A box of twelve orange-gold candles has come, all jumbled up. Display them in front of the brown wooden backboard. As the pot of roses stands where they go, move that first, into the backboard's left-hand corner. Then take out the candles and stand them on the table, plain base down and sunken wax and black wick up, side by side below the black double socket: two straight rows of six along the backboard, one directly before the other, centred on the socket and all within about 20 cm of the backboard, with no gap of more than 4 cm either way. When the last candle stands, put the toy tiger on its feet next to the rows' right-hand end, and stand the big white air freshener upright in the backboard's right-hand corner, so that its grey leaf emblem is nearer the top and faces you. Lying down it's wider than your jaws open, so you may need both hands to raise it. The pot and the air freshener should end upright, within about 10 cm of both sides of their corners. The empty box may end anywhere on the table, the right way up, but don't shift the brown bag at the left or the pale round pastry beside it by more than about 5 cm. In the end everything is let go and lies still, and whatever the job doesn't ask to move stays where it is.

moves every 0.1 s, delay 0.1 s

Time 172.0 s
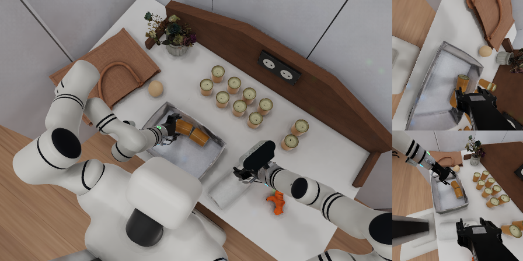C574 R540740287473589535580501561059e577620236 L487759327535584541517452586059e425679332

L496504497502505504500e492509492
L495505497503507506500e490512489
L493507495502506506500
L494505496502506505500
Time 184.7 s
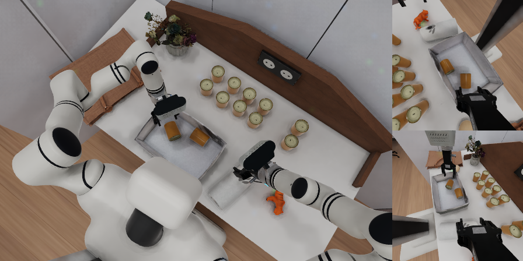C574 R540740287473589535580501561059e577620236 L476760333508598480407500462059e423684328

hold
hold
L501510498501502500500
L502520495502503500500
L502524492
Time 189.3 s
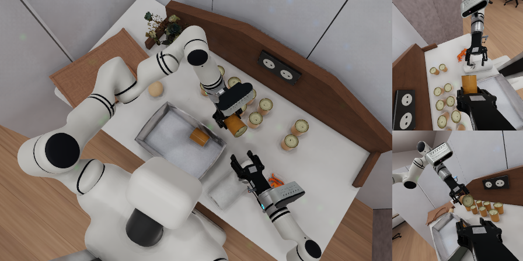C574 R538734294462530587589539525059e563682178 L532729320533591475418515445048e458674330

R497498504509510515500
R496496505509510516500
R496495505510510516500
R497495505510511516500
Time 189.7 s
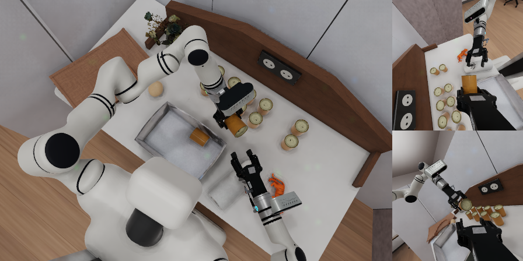C574 R538732296471509595582553520059e549692178 L532728319533591474417515446048e458673330

R497495506509511515500
R497495506510510515500
R498495505510510515500
R498495506510510515500
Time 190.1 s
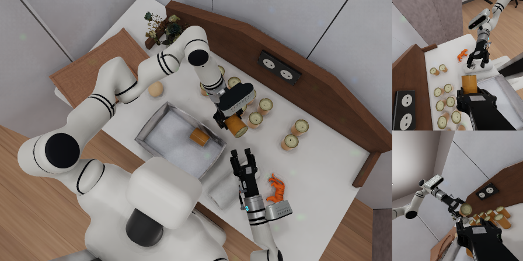C574 R537731297483493598574565517059e537699183 L532728319533591474417515445048e458674330

R497494506510510515500
R497495506510510515500
R497496505507506509500
R497497504502502504500
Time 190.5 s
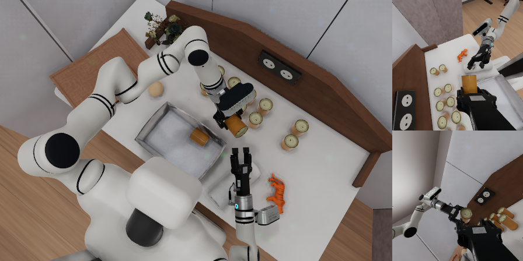C574 R537729299500478597563576517059e528704191 L532728319533591474417515445048e458674330

R500498501
Re504500500
Re505500501
hold
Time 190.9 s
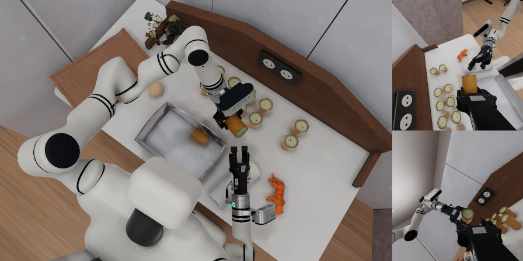C574 R537728299501477597562576517059e527704193 L532728319533591474417515445048e458674330

hold
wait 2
R501497510499499499500
R501494519498499498500
R500491521
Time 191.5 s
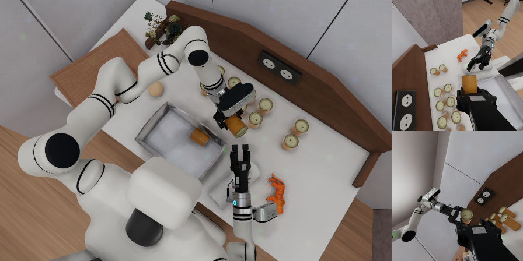C574 R537728302500479598563576516059e528704193 L532728319533591474417515445048e458674330

R499493520
R499494519
R498494519e509501509
R499495518e510501509
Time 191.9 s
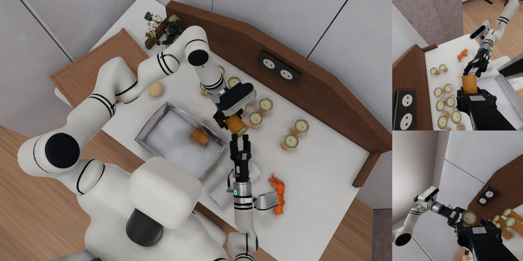C574 R537726310500479598564575516059e529705195 L533728319534591474418515445048e458674330

R501496516
R501498509500500500477
R501499504500500500477
R502501501499501500485
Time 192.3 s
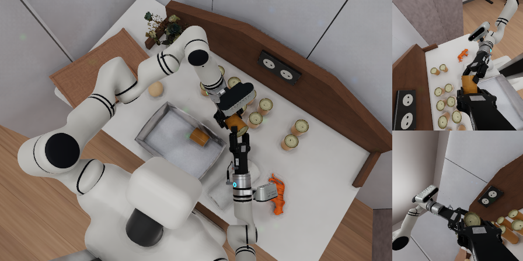C574 R537724314499479598564575517052e532705198 L533728320534591475418515445048e458674330

R502501501499501500486
R502502501499501500486
R502502501500500501486
R502502500
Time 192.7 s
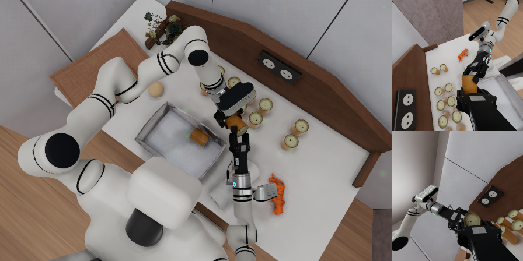C574 R537724314499479598564575517051e532705198 L533728320534591475418515445048e458674330

R502501501
R502501501 L499500499499500500515
R502502501 L500500499499500500515
R502501500 L500500500500500500511
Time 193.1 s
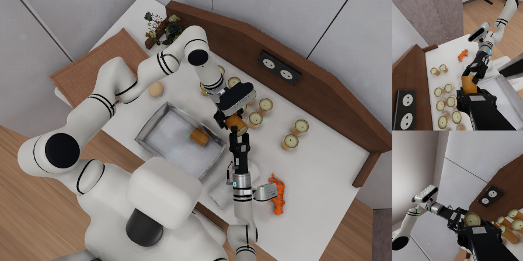C574 R537725314499480598564575516051e532705198 L532728319534590473418514445059e458674330

R501498500 L500501503
R501497500 L500500503
R501497500 L500501503
R500497500 L500501503
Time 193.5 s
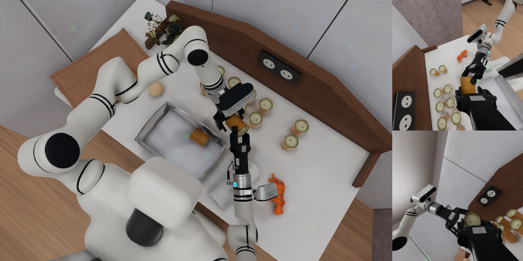C574 R537726314499480598563576516051e532705198 L532728318534590473417515446061e458673330

R500497500 L496489506
R501497500 L491478510
R502500491498501499490 L488473513501498500500
R502502482496502498490 L487474514
R505505483492502496490e506491468 L478489513501494502500
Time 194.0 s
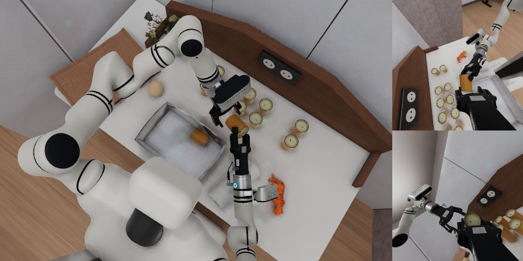C574 R537725312499482598564575515051e532704195 L528720321533590473418514445061e456671332

R508507489489503495490e508489469 L470503512501490503500
R510504492489503495490 L467510510501490503500
R512506496490503496490 L469513510501491503500
R513506500490502495490 L468516509501491503500
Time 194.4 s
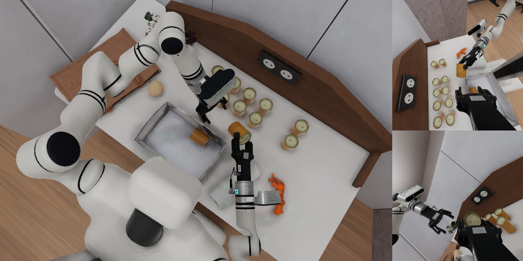C574 R540728309502497600569572501051e533701184 L517720324533592477424511436061e448673334

R514507502489502495490 L466518509501491503500
R509502501494502496490 L478512507501494502500
R511504504494502496490 L478512506501494502500e476503500
R516507508491502496490 L473514506501492503500e471504498
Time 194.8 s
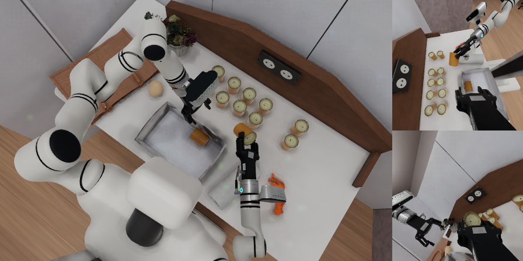C574 R544732309505510599573568490051e535699181 L507726325532593480430509429061e438678332

R519506510490502495490 L465518508501491504500
R511502507494501497490 L478512507501494502500
R512503509494502497490 L477512506501493503500
R518507513491502496490 L472513507501491504500
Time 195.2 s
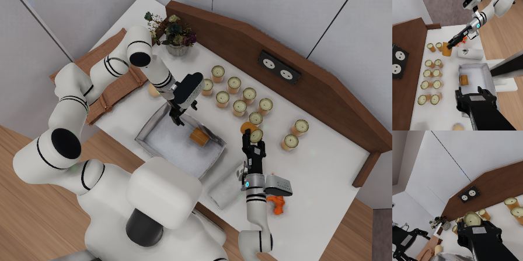C574 R551736312509524597576561478051e538699183 L495731327530594483437506422061e427681331

R521507516491502495490 L466516507501490505500
R512502511495501496490 L478511506501494503500
R512504512494501496490 L477510506501493503500e478498495
R517507517492502496490 L470512508501491504500e473498493
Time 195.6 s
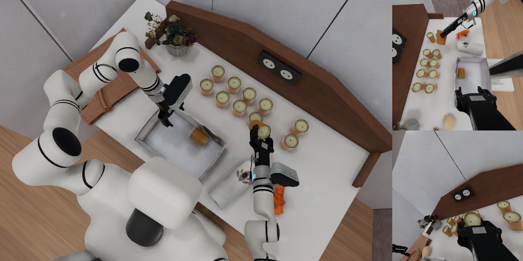C574 R559740316514535593579553468051e543700188 L485736328527595486446503416061e419683327

R522507520491502495490 L463515508501490505500
R511503514494501497490 L477509507501493503500
R514504515493501497490 L478508507502493503500
R521510519490502495490 L473510509502491504500
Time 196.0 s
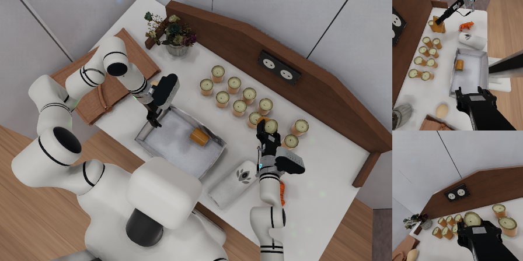C574 R565743321518544588580545461051e547700195 L475740330523597489453501412061e411683325

R522508521491502494490 L471511509501491505500
R518509522490502495490 L484506507501495503500
R520512523488502494490e522488543 L495502505
R516509520491502495490e520486537 L499500504
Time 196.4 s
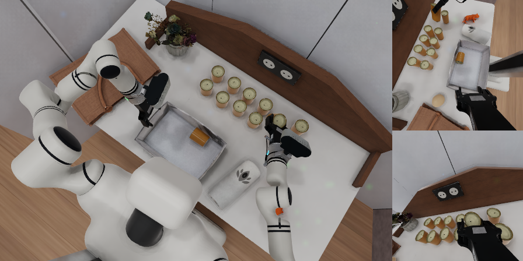C574 R576751328525559577580531449051e555698210 L467743331519598491460499408061e407683322

R519509519489501493490 L499500504
R520514518487502493490 L499500504
R513507515491502494490 L499500504
R506507513492502495490 L499500504
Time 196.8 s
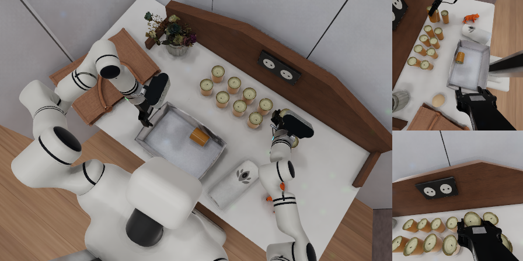C574 R584756333532567566581517443051e560693224 L467743332519598491460500408061e406683322

R504512510490502495490 L500500503
R503511509491501496490
R499505508495500498490e499489521
R499505505e500492513
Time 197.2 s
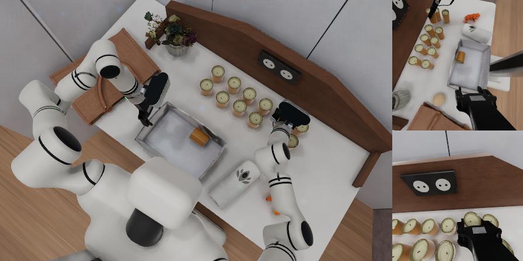C574 R586761336538574556580504440051e558689236 L467743332519598492461500408061e406683322

R501505503499500499490
R501507501498501499490
R498507502
R496506503499500499490
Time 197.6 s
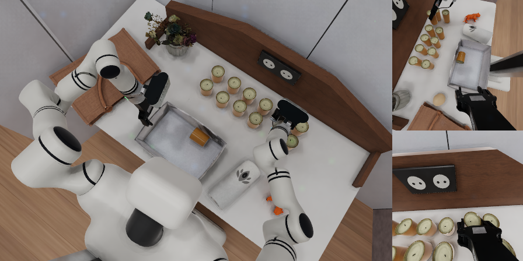C574 R587764336540575554579502439051e557687239 L467743332519598492461500408061e406683322

R498507502
R496506503e499495507
R497503502e501495505
R501497503 Le497496501
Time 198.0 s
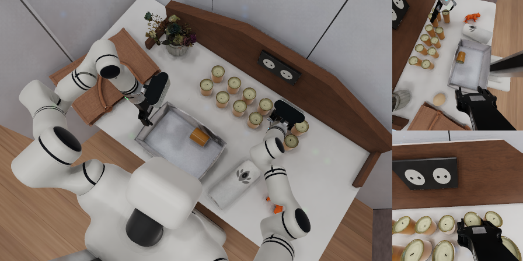C574 R586766336540575553579501439051e556687241 L467743332519598492461500408061e406683322

R501498502 Le497496501
R500499501
hold
hold
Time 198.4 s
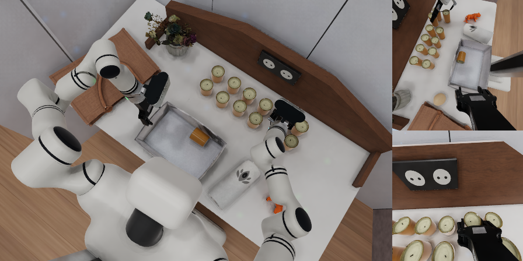C574 R587766336540575553579501439051e557686241 L467743333519598492461500408061e405683321

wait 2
R499504500 L507507496504503494500
R499509499501500499490 L514513493508507489500
R498512498 L515517489509508487500
R496512499 L516516490509508486500
R496510500 L515516489508507486500
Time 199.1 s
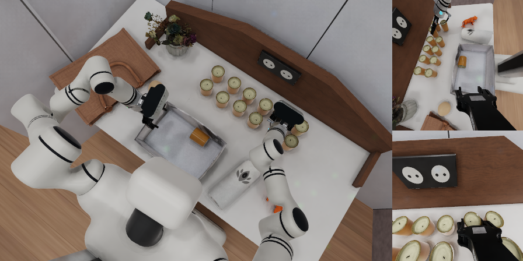C574 R587769336541574553579500438051e555687242 L474749330536593502451520415061e399688309

R496508501 L516516489508506487500
R496506501e500496505 L516516490509506487500
R497505498e502495504 L516516490509507486500
R499504497499501501514 L514517491508506486500
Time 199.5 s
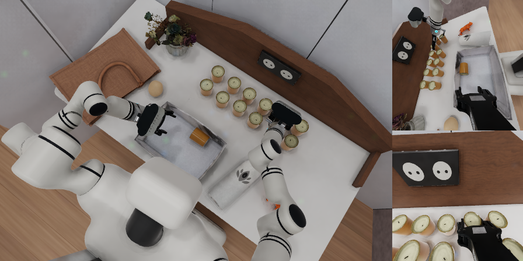C574 R587770337541573555580500440052e554687243 L480754327553585507448539424061e393691293

R500504496499501501510 L514517491508506487500
R499503497499501500507 L515517491508506487500
R498502499 L515516491508506486500
R495493495 L514516492507505487500
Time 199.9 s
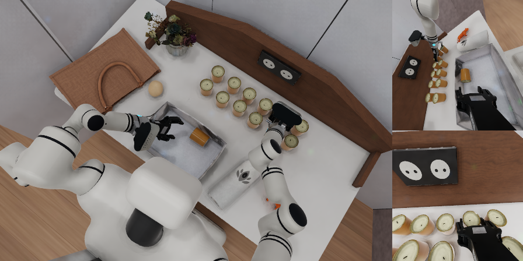C574 R587771336542574553579500438060e556686242 L488761322572569510449562440061e391691281

R492485491 L513517493507505487500
R494480488e521495486 L509511496503503492500
R496482486e520493488 L502505499498498498500
R499485490 L502499501
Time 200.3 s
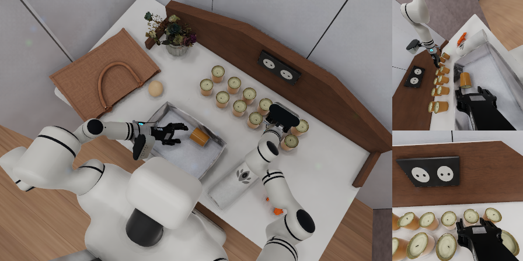C574 R583765333541574554579501439060e559686239 L491765321580560510454570446061e392692278

R499489492
R498491492
R497492494
R498494494
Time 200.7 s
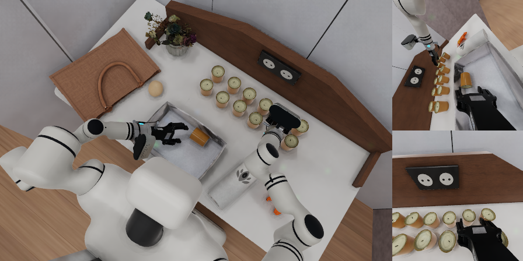C574 R581759330541573554579500439060e563685236 L491765321580560510454570446061e392692279

R498495495
R499496495
R498495495
R498495495
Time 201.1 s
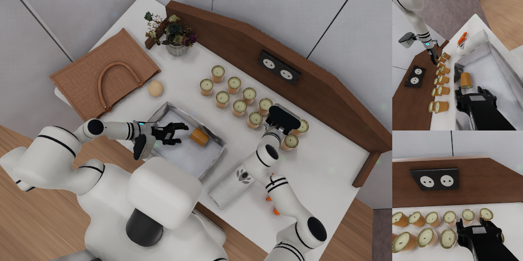C574 R580757329542573554579500439060e564684235 L491765321580560510454571446061e392692278

R499498497
R501501498
R501502498
R500501498
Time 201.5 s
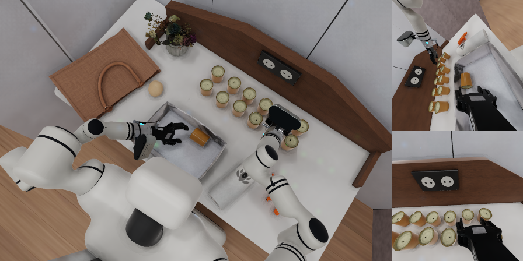C574 R580756328541573554579500439060e565684235 L491765321580560510454571446061e392692278

hold
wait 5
L508502497501496504494
L516504494503492508494
L516499493504496505500
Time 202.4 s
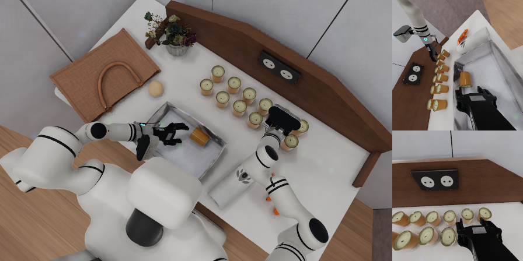C574 R580756328542574553579500439060e565684234 L493767320576564514454568443058e393693277

L513499496503496504500
L511503495501495506500
L514501494502495505500
L509500498501496503500
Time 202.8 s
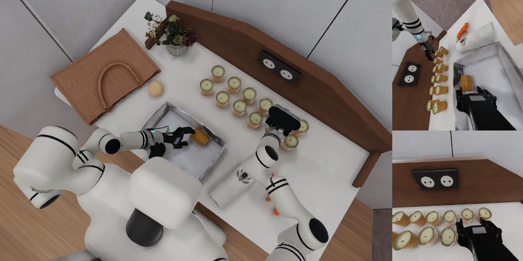C574 R580756328542574553579500439060e565684234 L498767318569569523452567444056e402697266

L508501496500497502500e508502496
L507501497500497503500e505502498
L508501496502498503500
L508500497501497503500
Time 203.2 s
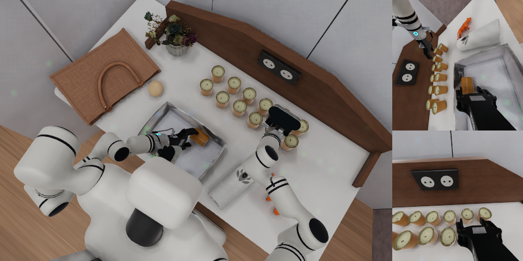C574 R580756328542574553579500439060e565684234 L501768317565571527452566442056e407698262

L508501495500497503500e512502493
L507500497e504502501
L504500498
hold
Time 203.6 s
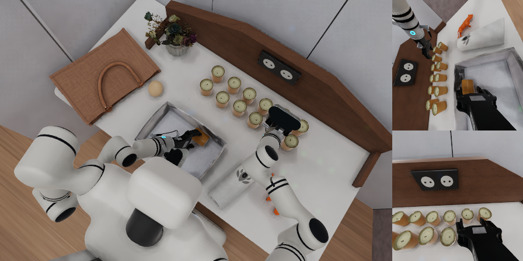C574 R580756328542574553579500439060e565684234 L503768316562573529451565441056e411699259

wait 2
L502503500
L504505501500501501500
L505505502500502501500
L505505502e491503521
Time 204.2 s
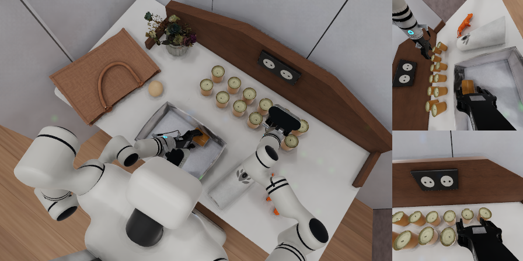C574 R580756328542574553579500439060e565684234 L504769316562573529451564442056e411700260

L504506502e489502522
L502505502502503501500
L502504501
L503505501
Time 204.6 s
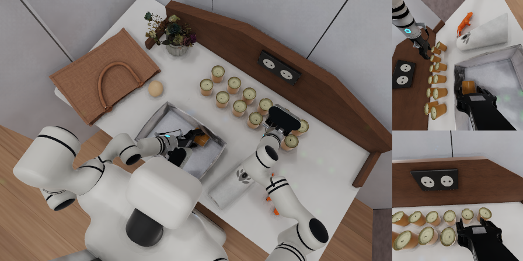C574 R580756328542574553579500439060e565684234 L505771317562573528450564442056e410701267

L503504501e495501514
L503503502e494501516
L502503501
L501503501
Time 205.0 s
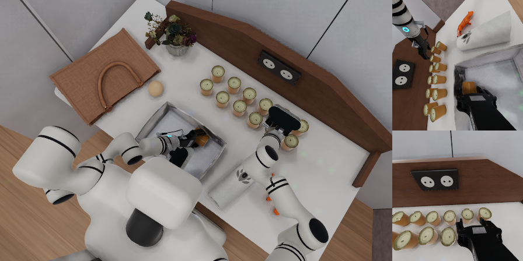C574 R580756328542574553579500439060e565684234 L507772318562573528450564442056e409701270

L501503501
L502502501e496500512
L501501500500500500481e495500511
L500501500501501500481
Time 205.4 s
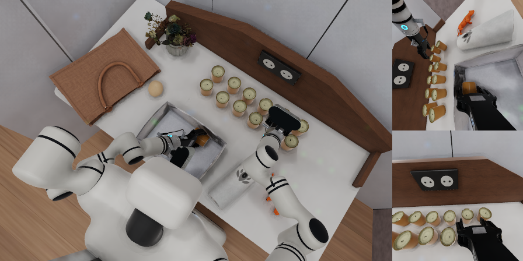C574 R580756328542574553579500439060e565684234 L507773318562573528450564441052e409701273

L499501500500500500488
L499501500500500500490
L499501500500500500490
L498501500500500500490
L498501500
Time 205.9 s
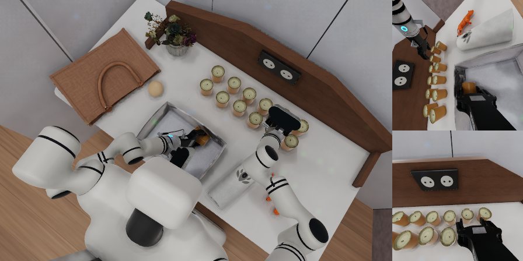C574 R580756328542574553579500439060e565684234 L508773318562573528450565442048e408701274

hold
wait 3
L497499498499500501490
L495496496498500502490
L495496494493500505490
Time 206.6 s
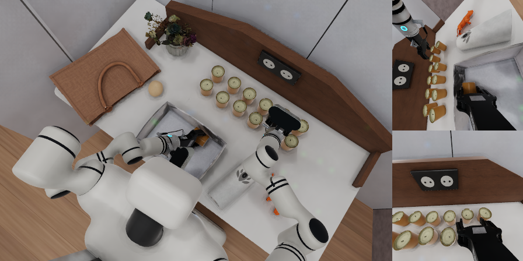C574 R580756328542574553579500439060e565684234 L506773318562574528450564442048e408701275

L496495493490500507490e504503528
L499495497494500505490e502502527
L500496498495501505490
L499498495491501507490
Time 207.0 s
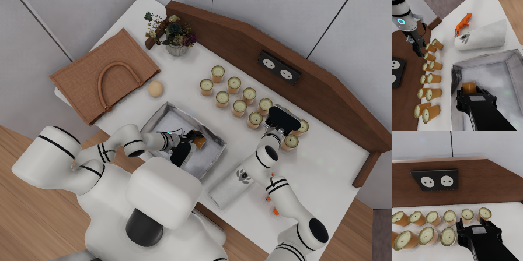C574 R580756328542574553579500439060e565684234 L504772315554582519445552434048e409702282

L500496497492500506490
L501497497491500506490e512499535
L501498495489500508490e516497542
L500499501492502507490
